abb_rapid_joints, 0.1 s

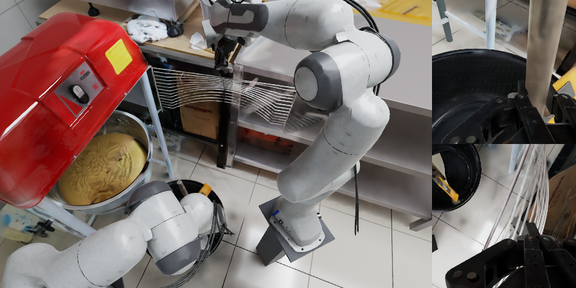R joints 0 0 1 -116 19 119 95, 574 -316 919, 9 30 -95, 97 -25 1, 0. L joints -90 65 13 -115 107 134 -9, 287 -45 419, 84 -15 -53, -12 -99 9, 24. Camera -186 27 1598, 51 -23 -83, -41 -91 0
T_ROB_R: MoveAbsJ [-0.5,-0.4,1.0,-116.0,19.5,118.7,94.7], vmax, fine, tool0;
T_ROB_R: g_MoveTo 0.0;
T_ROB_L: MoveAbsJ [-89.7,64.7,13.4,-114.7,106.8,134.1,-9.4], vmax, fine, tool0;
T_ROB_L: g_MoveTo 24.0;

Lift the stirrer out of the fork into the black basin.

T_ROB_L: MoveAbsJ [-87.7,68.7,12.2,-111.4,107.5,134.2,-10.5], vmax, fine, tool0;
T_ROB_L: g_MoveTo 0.4;
